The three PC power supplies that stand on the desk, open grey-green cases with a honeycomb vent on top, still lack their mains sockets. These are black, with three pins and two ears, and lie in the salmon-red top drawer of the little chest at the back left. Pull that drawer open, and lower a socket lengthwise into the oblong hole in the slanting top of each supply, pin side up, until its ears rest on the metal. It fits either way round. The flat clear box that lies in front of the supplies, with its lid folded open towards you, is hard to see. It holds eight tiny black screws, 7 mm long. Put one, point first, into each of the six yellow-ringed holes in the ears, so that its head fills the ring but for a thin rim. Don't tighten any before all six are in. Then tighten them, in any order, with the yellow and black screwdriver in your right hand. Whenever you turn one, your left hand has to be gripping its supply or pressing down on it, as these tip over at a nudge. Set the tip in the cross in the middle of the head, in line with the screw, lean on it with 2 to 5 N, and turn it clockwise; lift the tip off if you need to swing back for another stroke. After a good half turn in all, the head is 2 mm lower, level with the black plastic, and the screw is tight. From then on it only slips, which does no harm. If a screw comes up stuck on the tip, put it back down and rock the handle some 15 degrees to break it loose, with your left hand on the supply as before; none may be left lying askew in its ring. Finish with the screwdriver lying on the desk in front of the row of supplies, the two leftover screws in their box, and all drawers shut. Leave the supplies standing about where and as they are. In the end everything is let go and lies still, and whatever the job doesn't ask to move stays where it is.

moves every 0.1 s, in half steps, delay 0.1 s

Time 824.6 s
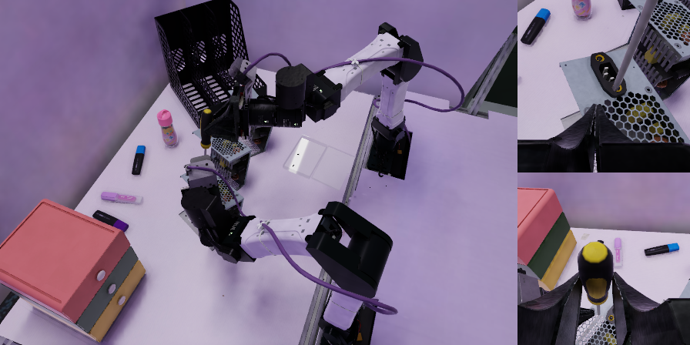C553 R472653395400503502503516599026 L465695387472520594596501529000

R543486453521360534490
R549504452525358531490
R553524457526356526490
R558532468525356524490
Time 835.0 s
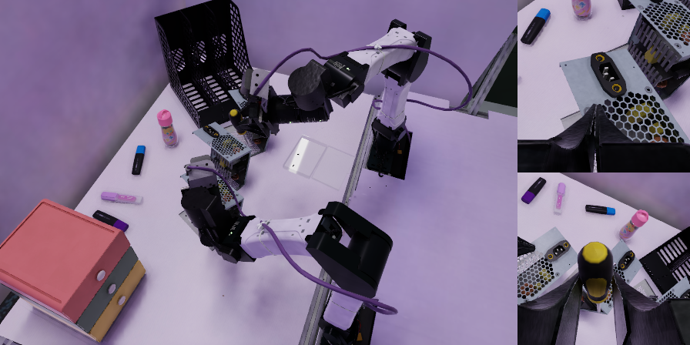C553 R489654398406529518506462592026 L465695387472520594596501529000

R561544494566452453490
R561546496564450454490
R561550494562448454490
R561554496562446454490
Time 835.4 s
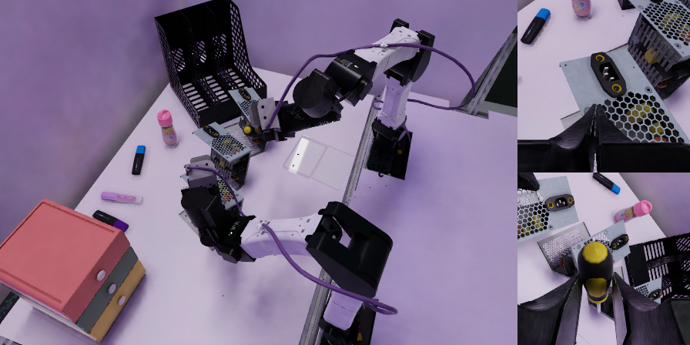C553 R499662396413549508471437572026 L465695387472520594596501529000

R561558496560446455490
R561560494560444455490
R561566494558442455490
R561572494558440455490
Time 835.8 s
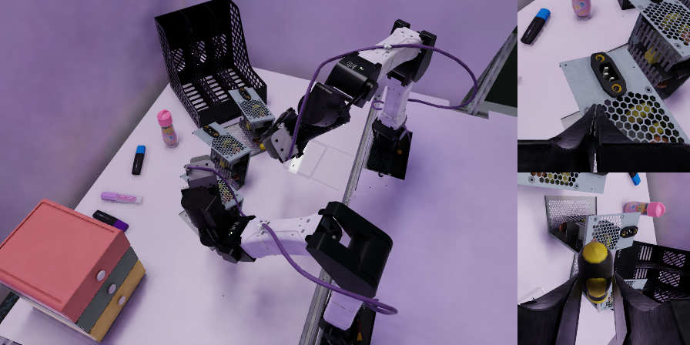C553 R506669394422563502445431547026 L465695387472520594596501529000

R559582495556440454490
R561594494557438451490
R563610495556438448490
R565618495558436445490
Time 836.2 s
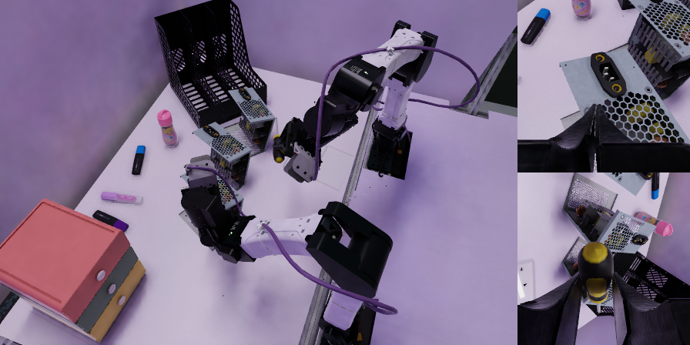C553 R514676392437578497423438510026 L465695387472520594596501529000

R564628493555434444490
R564636491555434444490
R564648491553432442490
R566650493550432441490
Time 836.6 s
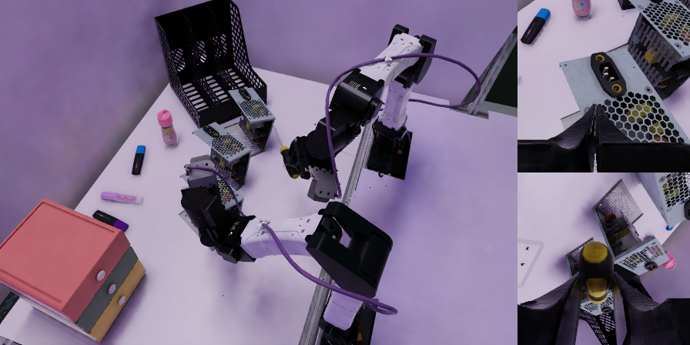C553 R521687390453588497414454480026 L465695387472520594596501529000

R563648495545438442490
R562646498541442445490
R552634502535454453490
R547622506531462461490
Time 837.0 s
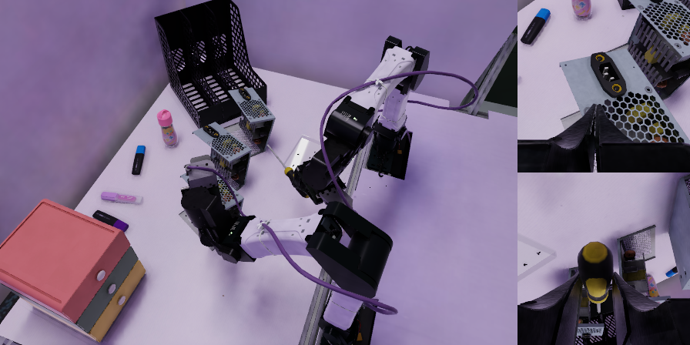C553 R528703388474597502416478450026 L465695387472520594596501529000

R536604509525472470490
R527592509519480478490
R521586509516486483490
R519584509515492486490
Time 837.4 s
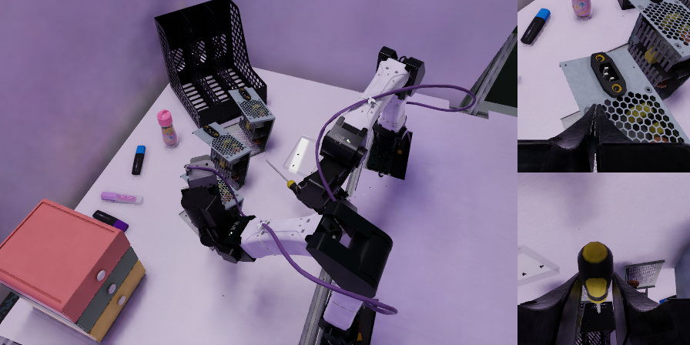C553 R531714387483598506421491439026 L465695387472520594596501529000

R518584512513494488490
R519586516513496488490
R523580523515496488490
R526574528519496485490
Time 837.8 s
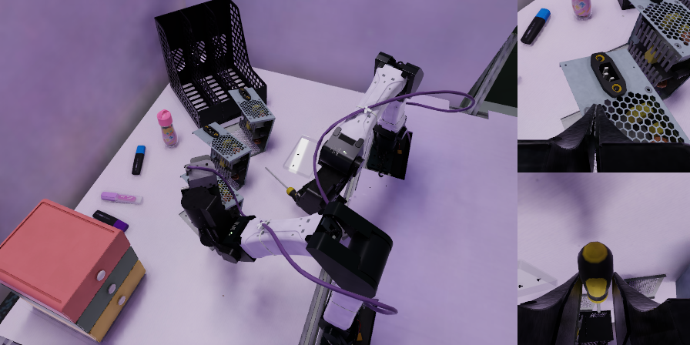C553 R531721386485599507422492438026 L465695387472520594596501529000

R526562528517496485490
R524552527517496485490
R523544525515498488490
R523542525515498488490
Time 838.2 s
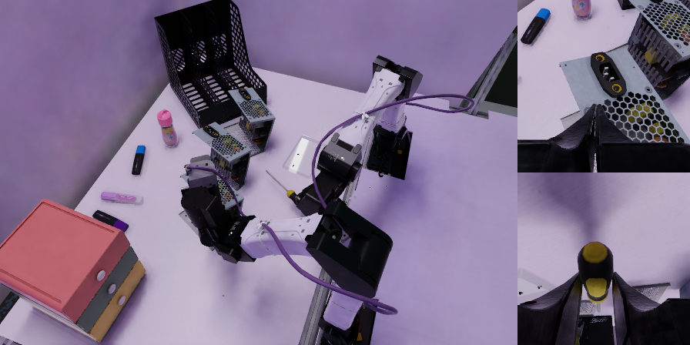C553 R532724387486599508422493437026 L465695387472520594596501529000

R523542525515498488490
R523540525515498488490
R521538523515498488490
R515524517510498491490
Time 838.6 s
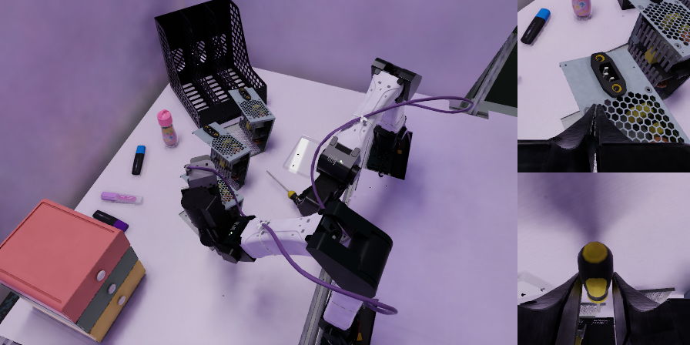C553 R533727388488599511422497437026 L465695387472520594596501529000

R508508508505498497490
R505498505
R503494503
R501494504
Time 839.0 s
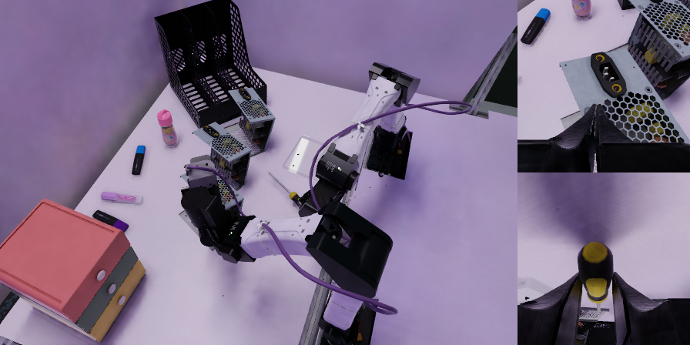C553 R534730389491599513423501436026 L465695387472520594596501529000

R501494504
R499494504
R501494504
R499494502
R499494502
R498492501
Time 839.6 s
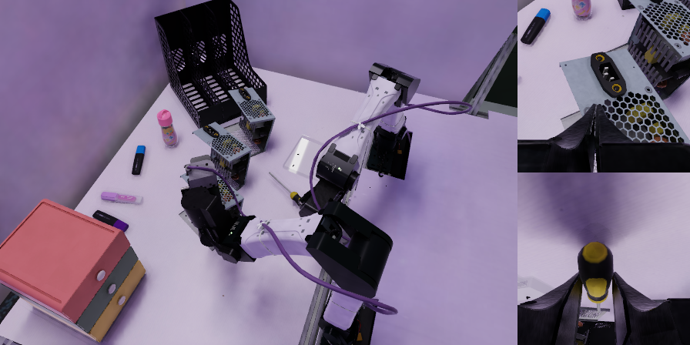C553 R535730390491599514423502436026 L465695387472520594596501529000

R498494501
R498494499
R498494499
R498494499
R498494499
R498494499
R498496501
R498506501
R498514501
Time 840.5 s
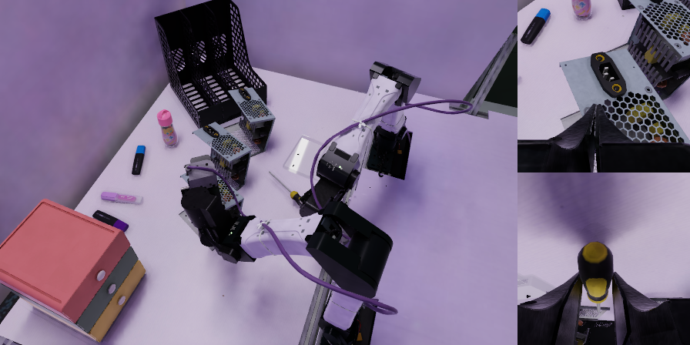C553 R535729390491599514423501436026 L465695387472520594596501529000

R498520501
R498524499
R495526495
R492528494
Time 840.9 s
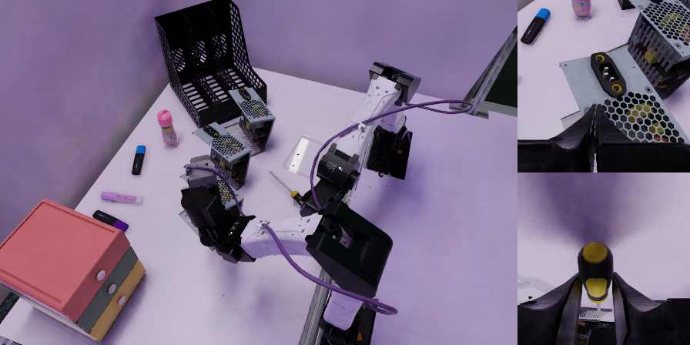C553 R535730391491599514423503436026 L465695387472520594596501529000

R492526494
R492522492
R494520493
R495520495
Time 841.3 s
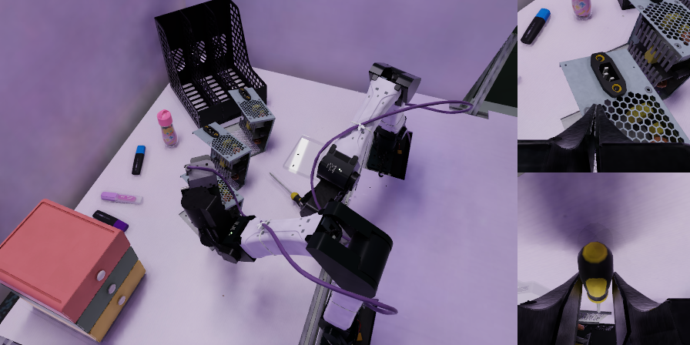C553 R535731390491599513423501436026 L465695387472520594596501529000

R495518495
R495518497
R495516497
R498516499
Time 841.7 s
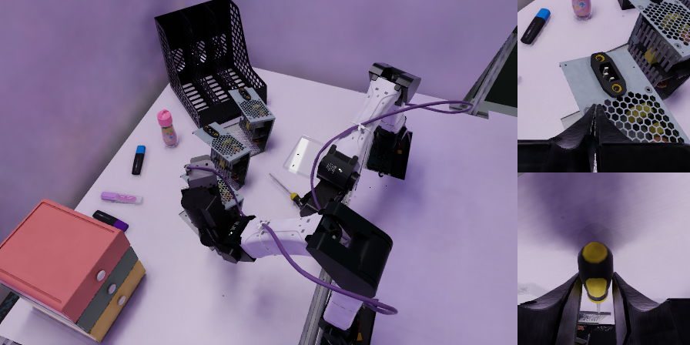C553 R535732390490599513423501436026 L465695387472520594596501529000

R498516501
R501512502
R501506502
hold
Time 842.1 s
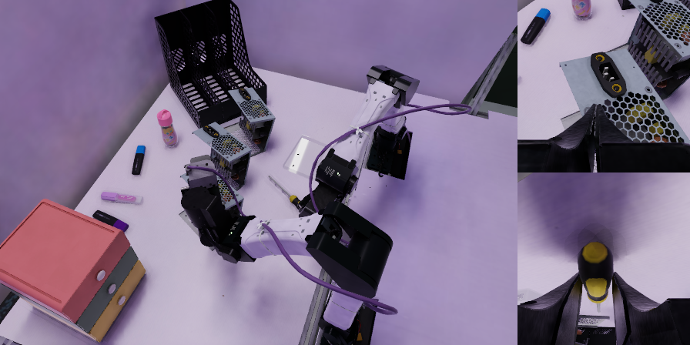C553 R534734389490599513423501436026 L465695387472520594596501529000

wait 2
R501498502500500500514
R501498502500500500513
R501498502500500500512
hold
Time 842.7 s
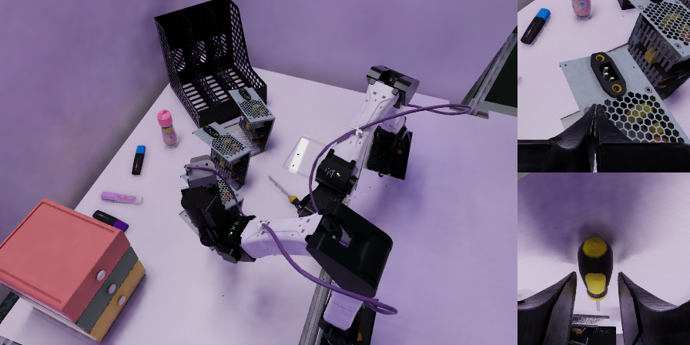C553 R534734390490599514423501436037 L465695387472520594596501529000

hold
hold
hold
L500502500
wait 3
R500504500495500497500
R500510500492500494500
R499512498492500492500
R498510492490500494500
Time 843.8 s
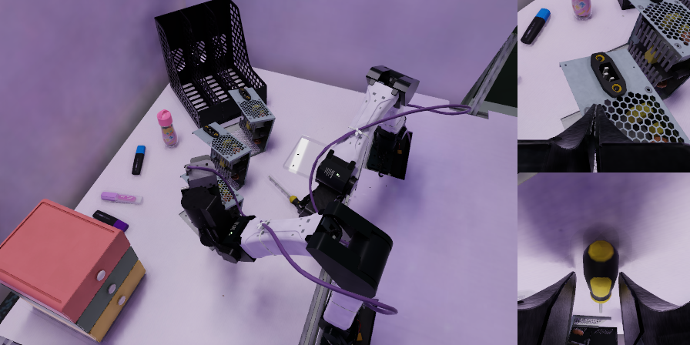C553 R535735391492599515423503436037 L465695387472520594596501529000

R497508490491500498500
R499508488493498498500
R499504490493498498500
R499502488493498498500
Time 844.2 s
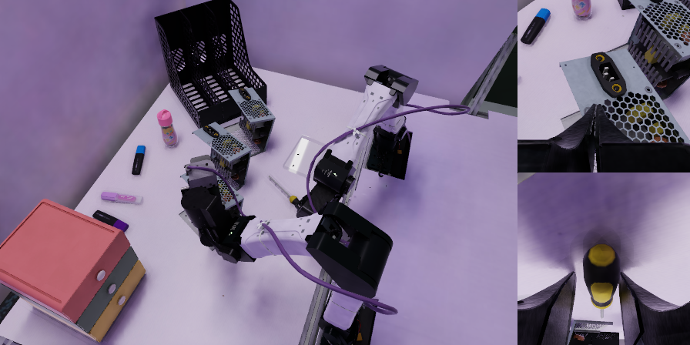C553 R535736391492599513423503437037 L465695387472520594596501529000

R499502488494498500500
R499502490494498500500
R500502492
R500502492
R502502491 L499504498
R502502493
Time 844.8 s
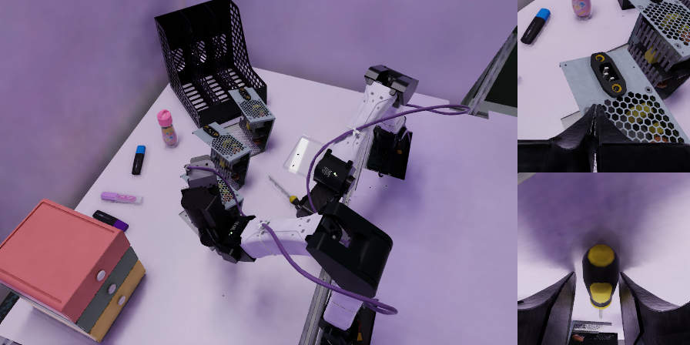C553 R534736391492599512423502436037 L465695387472520594596501529000

R502500493
R501500496
hold
L500504500
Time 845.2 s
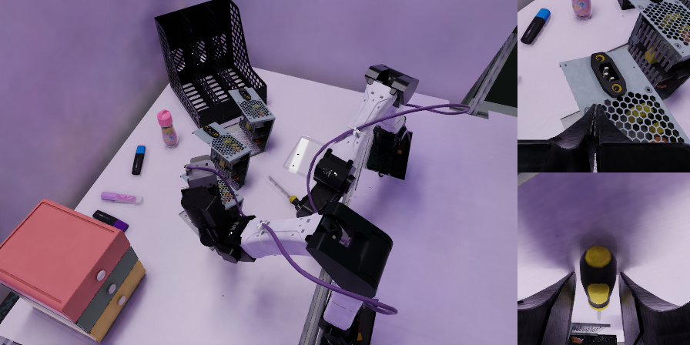C553 R534736390492599511423501436037 L465695387472520594596501529000

R502500499499500498463 L500504500
R501500498499500498463 L500504500
R502500501501500498474 L499504498
R503500503503500497475 L500504500
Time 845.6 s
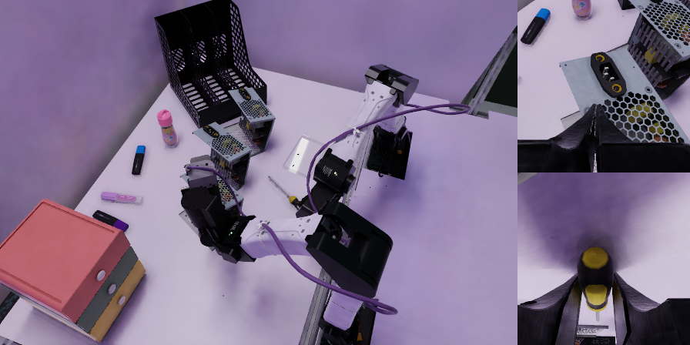C553 R534736389492599510423500436026 L465695387472520594596501529000

R503500505503500497475 L500504500
R503500503 L499506498
R503500503 L499506498
R503500503 L499506498
R503500503 L500506500
L500506500
L500506500
L499506498
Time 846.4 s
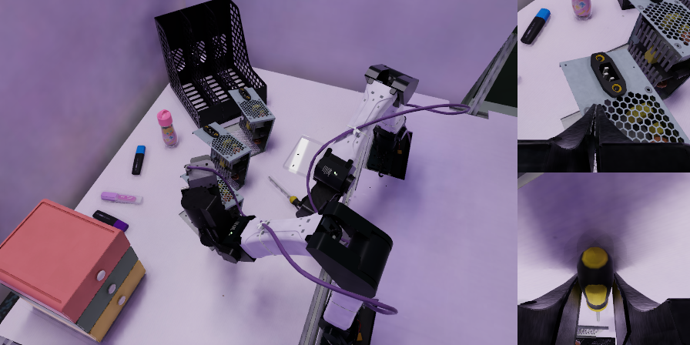C553 R535736389493599510423501436026 L465695387472520594596501529000

L500506500
R496502501 L500506500
R496502501 L499508498
R496500501 L499508498
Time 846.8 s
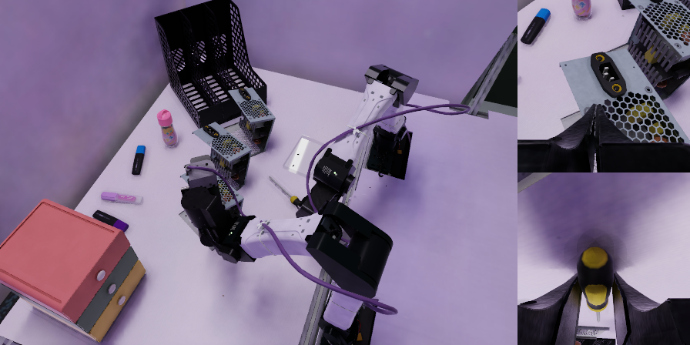C553 R535736390494599510424502436026 L465695387472520594596501529000

R494500502 L500508500
R494500502 L500508500
R494502502 L500508500
R496502501 L499508498
L499508498
L500508500
L500508500
L499508498
R506448507495510497490 L500510500
R513394511491518490490 L500510500
R489370497464536495490 L499510498
R461358479437548505490 L499510498
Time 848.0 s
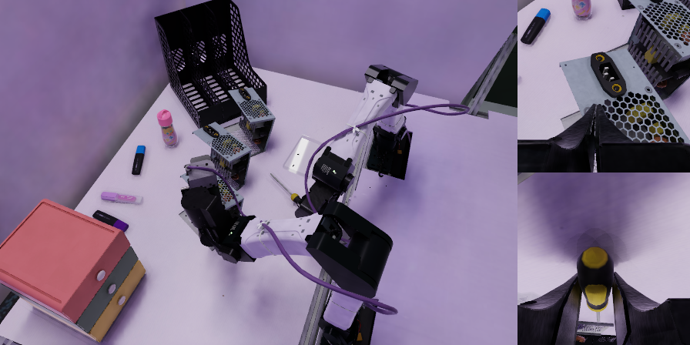C553 R534731390497600509420503441026 L465695387472520594596501529000

R455364485421556507490 L499510498
R453370486417556506490 L500510500
R456376481416552504490 L500510500
R459380478414548503490 L500510500
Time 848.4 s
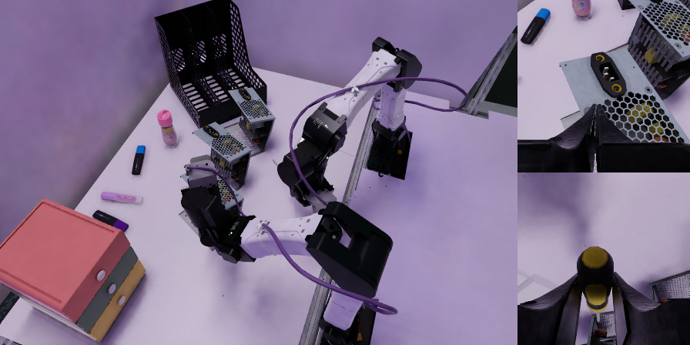C553 R525714392491597479406485470026 L465695387472520594596501529000

R459378478412544503490 L499510498
R457372480408542504490 L500512500
R457362480406536505490 L500512500
R455354479403532508490 L500512500
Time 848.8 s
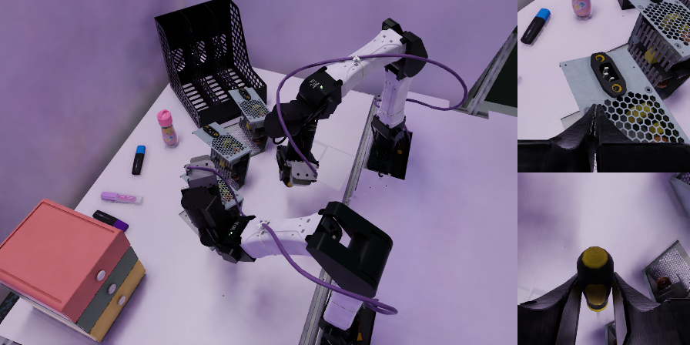C553 R517701394480585451402479503026 L465695387472520594596501529000

R451342478399526511490 L499512498
R451334478398520513490 L499512498
R443318480397512517490 L499512498
R441304483396504522490 L500512500
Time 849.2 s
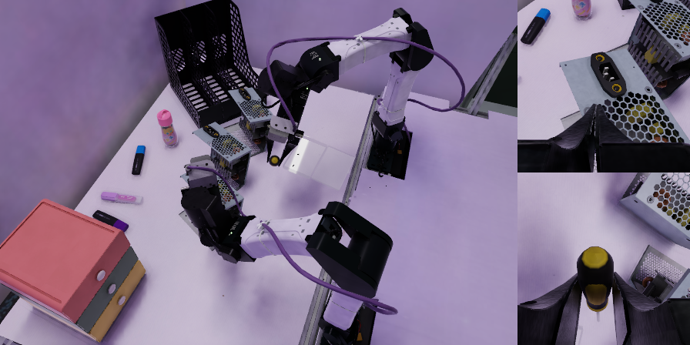C553 R509688396468564430405484528026 L465695387472520594596501529000

R433300483401494526490 L500512500
R430298486409488531490 L500512500
R429320484426482532490 L499512498
R424346481444480530490 L499512498
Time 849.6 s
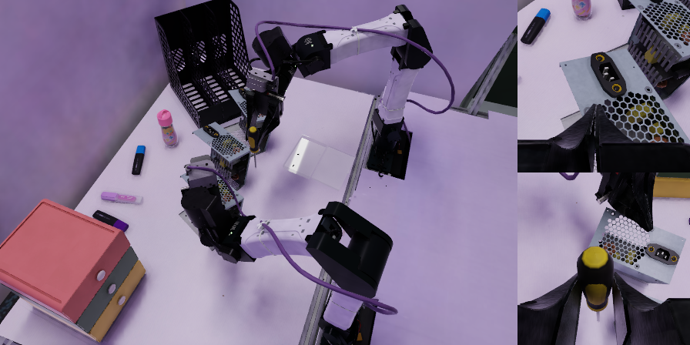C553 R496668398458529414410494542026 L465695387472520594596501529000

R433372481460480529490 L500512500
R445384482470482529490 L500514500
R463396485479484529490 L499514498
R472404487484486527490 L499514498
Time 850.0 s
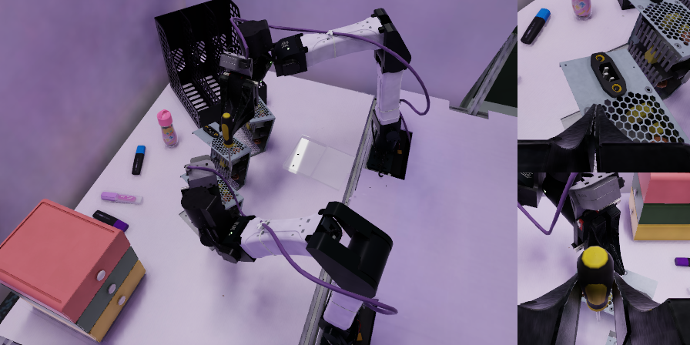C553 R482659396460510409409499540026 L465695387472520594596501529000

R475414490487488528490 L499514498
R477422492489490528490 L500514500
R479442491491492527490 L500514500
R483458492493492527490 L499514498
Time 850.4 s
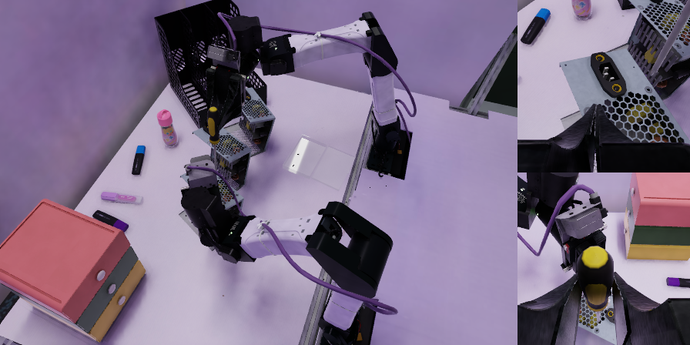C553 R475654395462504408408497538026 L465695387472520594596501529000

R494474493496494522490 L499514498
R502482493497494519490 L499514498
R509474495498494517490 L500514500
R514472496498494517490 L499514498
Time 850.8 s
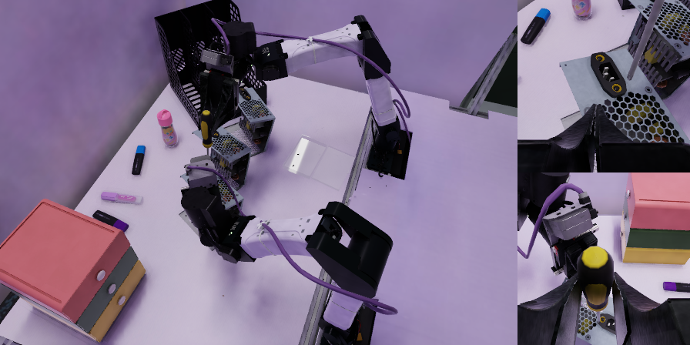C553 R472656394462502408408496538026 L465695387472520594596501529000

R512474497498494515490 L500514500
R514474496498494515490 L500514500
R514476496498494515490 L500514500
R514476496500494515490 L500516500
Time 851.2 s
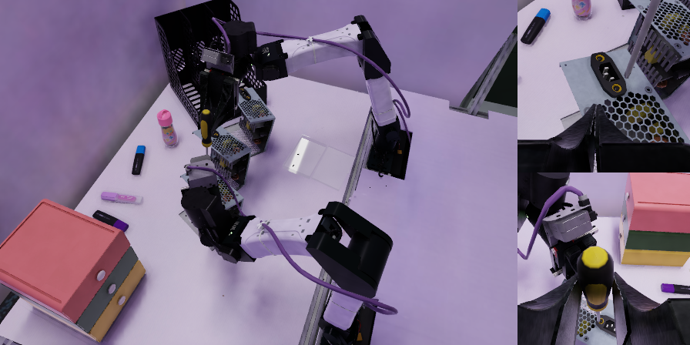C553 R472655394462501407407495538026 L465695387472520594596501529000

R512478497499494513490 L499516498
R510478499499496511490 L499516498
R508480500500498508490 L501516498
R506486500 L501516498
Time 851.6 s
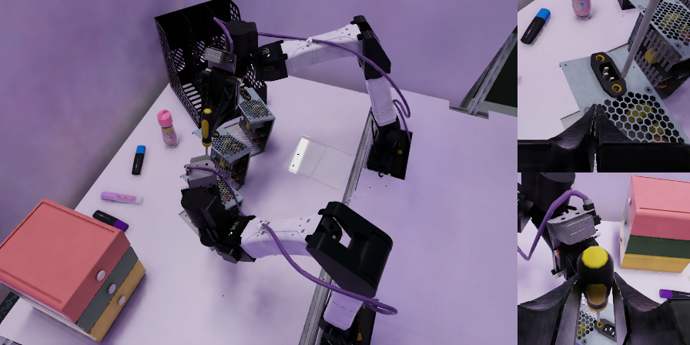C553 R473654394465499407407492535026 L465695387472520594596501529000

R506488500 L502516499
R505490503 L502516499
R505490503 L501516498
R505490503 L501516498
R504490501 L502516499
R504492501 L501516498
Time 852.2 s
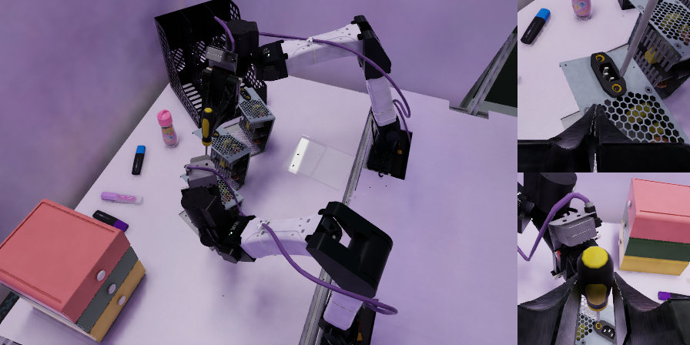C553 R473653394465499406407490535026 L465695387472520594596501529000

L501516498
L501516498
R498504501 L501516498
R498504501 L501516498
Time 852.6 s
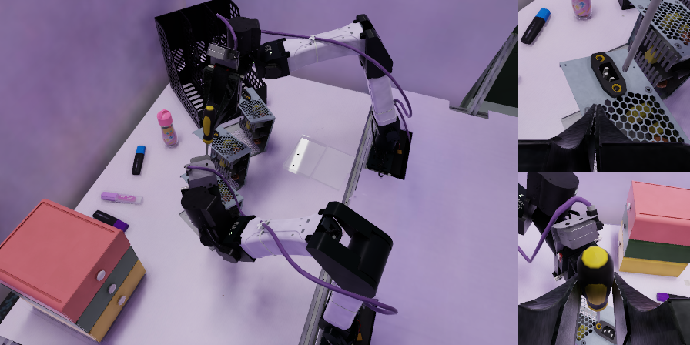C553 R474652394465499406407490535026 L465695387472520594596501529000

L501516498
L501516498
L501516498
L501516498
R498502501 L501516498
R499504502501500502490 L501516498
R498508509 L501516498
R497512513499500504490 L502516499
R495518514 L501516498
